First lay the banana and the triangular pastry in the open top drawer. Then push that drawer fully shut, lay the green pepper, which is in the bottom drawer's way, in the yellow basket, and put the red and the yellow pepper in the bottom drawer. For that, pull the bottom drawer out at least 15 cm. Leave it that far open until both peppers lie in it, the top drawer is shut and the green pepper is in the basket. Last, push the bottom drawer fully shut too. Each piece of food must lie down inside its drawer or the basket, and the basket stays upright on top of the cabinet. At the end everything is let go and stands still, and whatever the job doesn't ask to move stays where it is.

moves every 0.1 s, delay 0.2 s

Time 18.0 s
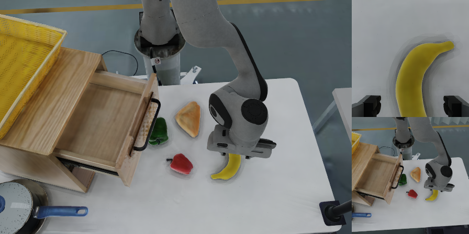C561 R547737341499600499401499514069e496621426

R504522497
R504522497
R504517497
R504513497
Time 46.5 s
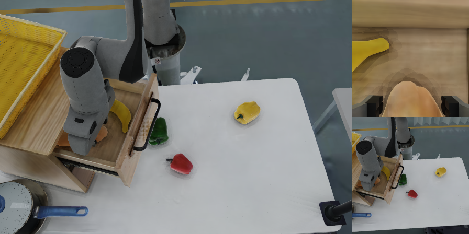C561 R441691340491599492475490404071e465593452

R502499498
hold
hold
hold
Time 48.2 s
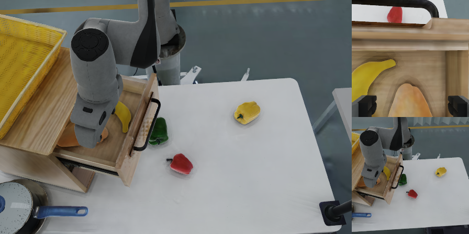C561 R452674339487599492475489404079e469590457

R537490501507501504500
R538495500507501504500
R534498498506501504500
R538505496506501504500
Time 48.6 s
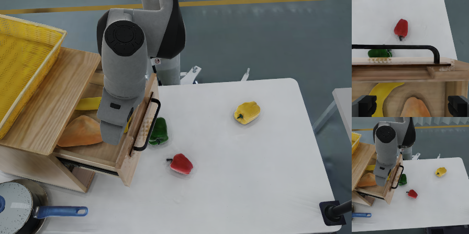C561 R466668339483598496476492403079e473589457

R539511496507501505500
R536513496507501504500
R535520496506501505500
R533525496506501506500
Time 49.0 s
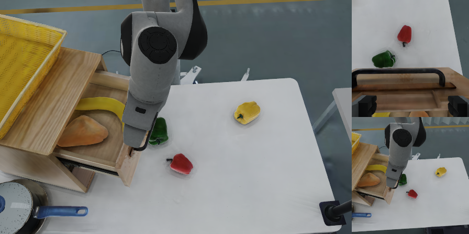C561 R477670338478598500476495403079e476591455

R531528497506501506500
R524532500507501507500
R516535502507501507500
R499526505506501505500
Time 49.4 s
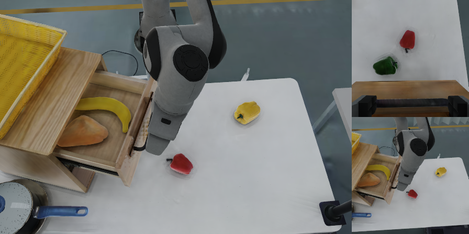C561 R488678338473596503476496403079e479594449

R486517507504501504500
R477505508503501502500
R473499509
R472496511
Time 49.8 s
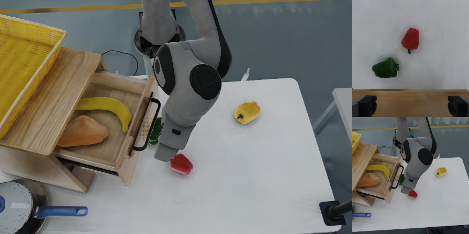C561 R490687338468594507476499403079e481597445

R471495513
R467494516
R462493519
R452493522
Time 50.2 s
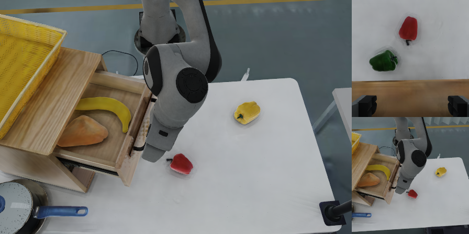C561 R482688338466594509473499404078e479597445

R443493525
R452493522
R451493523
R450493523
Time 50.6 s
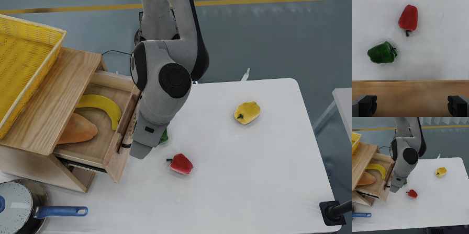C561 R472687341467594508475499403078e476595448

R461494521
R456494522
R454494523
R461494521
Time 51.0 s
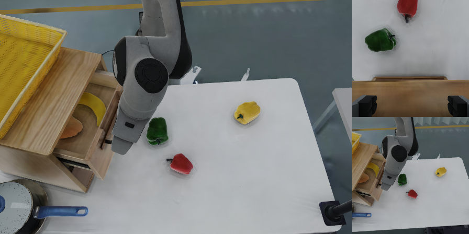C561 R461687343467594508475499403078e474593451

R460494522
R462495521
R469495520
R471495519
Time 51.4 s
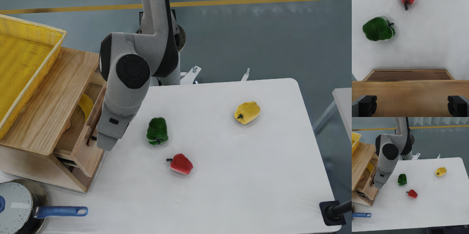C561 R452686345467594508475499403078e472592453

R473495519
R478496518
R478496518
R479496518
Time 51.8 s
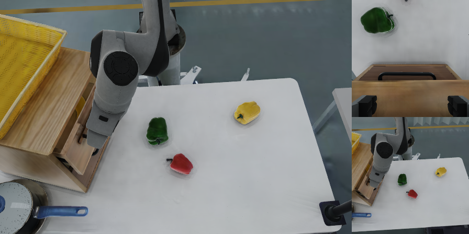C561 R446686347467594508475499403078e471592454

R481496517
R481496517
R481496517
R481496517
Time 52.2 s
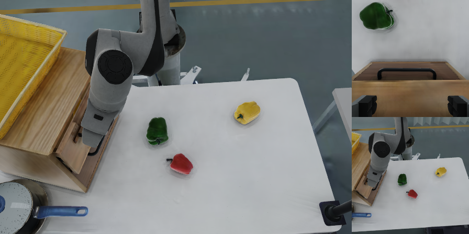C561 R444686347467594507475499403078e470591454

R481496517
R481496517
R483496517
R485496516
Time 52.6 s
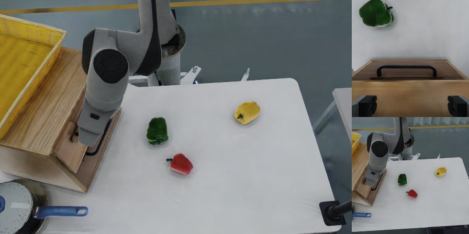C561 R441686348467594507475499403078e470591454

R487496516
R489496515
R489496515
R489496515
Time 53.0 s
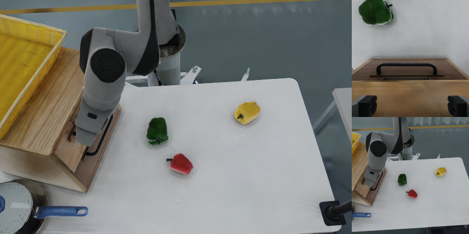C561 R440686348467594507475499403078e469591455

R490496515
R493496513
R495496512
R495497512
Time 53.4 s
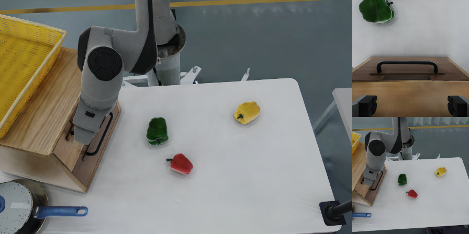C561 R439686349467594507475499403078e469591455

R495497512
R495497512
R495497512
R495497512
R495497511
R494497511
